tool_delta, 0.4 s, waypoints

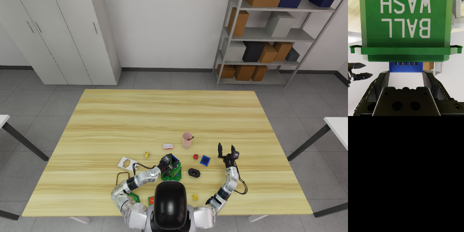R 327 854 505, -1 -9 100, -94 -34 -4, 82. L 25 907 450, 66 25 71, -73 0 68, 55. Camera 1116, 2 76 65, 100 -3 0

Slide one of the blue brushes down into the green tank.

R500500500500500500501 L511500503501500501459
